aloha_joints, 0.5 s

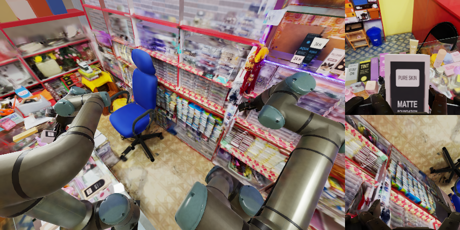R joints 44 -128 112 -96 -70 -40, 372 -367 413, 49 -1 -87, 1 100 -1, 87. L joints 103 -86 101 -85 -49 65, 355 705 263, -39 60 -70, 85 52 -3, 62. Camera -128 65 925, 68 -4 -73, -5 -100 1
[1.796, -1.502, 1.759, -1.492, -0.849, 1.137, 0.70, 0.776, -2.231, 1.949, -1.684, -1.230, -0.704, 1.00]

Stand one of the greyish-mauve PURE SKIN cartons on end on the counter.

[1.759, -1.531, 1.774, -1.422, -0.819, 1.066, 0.70, 0.776, -2.231, 1.949, -1.684, -1.230, -0.704, 1.00]
